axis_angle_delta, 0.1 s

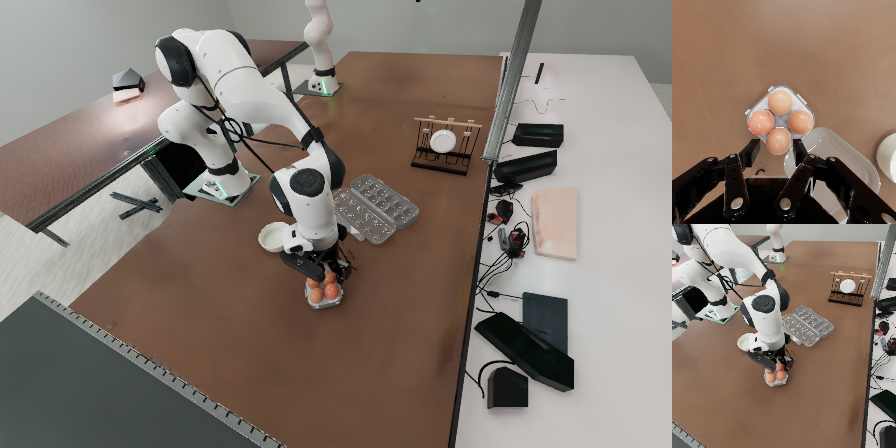R 620 -267 60, 0 -1 -100, -99 15 0, 53. Camera 867 -589 752, -35 56 -76, 90 42 -11

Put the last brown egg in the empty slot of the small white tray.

position: -0.2 0.2 0.3; rotation: 0.60 -0.28 0.75 0.3
